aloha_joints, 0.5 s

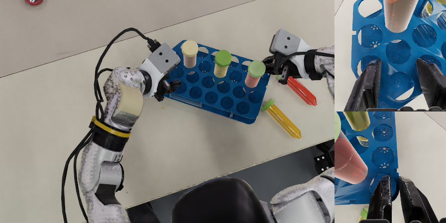R joints -19 -70 -5 5 28 38 70, 297 -260 118, 43 55 -71, 74 -67 -7, 10. L joints -75 16 -36 23 -14 63 -54, 350 -60 111, 14 -65 -75, -96 -29 7, 40. Camera 86 55 963, 22 -9 -97, -37 -93 0
[-1.311, 0.287, -0.628, 0.400, -0.247, 1.096, -0.947, 0.49, -0.325, -1.216, -0.095, 0.095, 0.482, 0.659, 1.218, 0.13]

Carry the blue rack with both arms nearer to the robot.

[-1.161, 0.441, -0.587, 0.007, -0.280, 1.254, -0.924, 0.00, -0.044, -1.161, -0.307, -0.265, 0.585, 0.788, 1.044, 0.00]
